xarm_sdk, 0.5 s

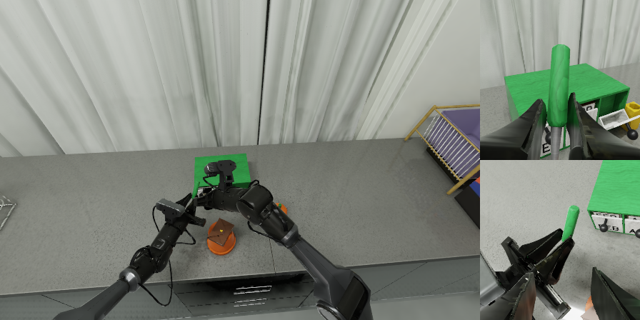R 335 34 277, 55 53 -64, 37 -85 -38, 41. L 395 100 178, 91 -41 -5, -42 -91 -4, 14. Camera -50 -27 854, 66 -4 -75, -7 -100 0
right.set_servo_cartesian([335.1, 34.5, 277.0, -149.4, -41.6, 2.4])
right.set_gripper_position(347)
left.set_servo_cartesian([395.3, 99.7, 178.4, -138.8, -86.2, -65.8])
left.set_gripper_position(121)

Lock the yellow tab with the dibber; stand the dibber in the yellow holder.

right.set_servo_cartesian([334.8, 34.8, 277.2, -149.2, -41.5, 2.3])
right.set_gripper_position(357)
left.set_servo_cartesian([361.2, 79.1, 205.3, -12.9, -83.0, -197.7])
left.set_gripper_position(0)
